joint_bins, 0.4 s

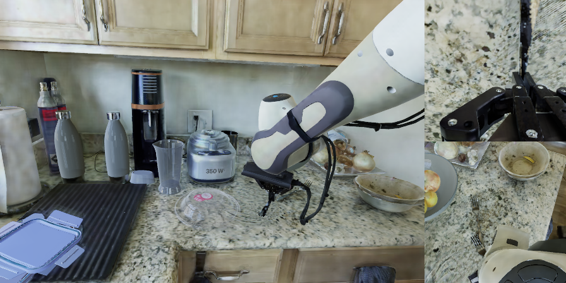R joints 71 52 -50 -108 35 143 61, 602 213 55, 15 -23 -96, 82 57 0, 8. Camera 91 653 451, 87 -37 -32, -38 -92 4

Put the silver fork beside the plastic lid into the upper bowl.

126 126 130 128 124 129 130 0
